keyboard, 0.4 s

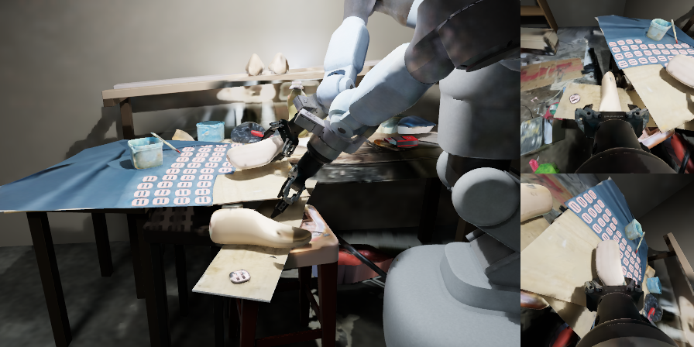R 21 396 1234, -64 69 34, -36 -66 66, 79. L 35 430 896, -54 83 15, 18 -5 98, 103. Camera 463, 0 36 93, 100 0 0

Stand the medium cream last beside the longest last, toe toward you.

R> a3 r5 s36 k21 e8 l10 x41
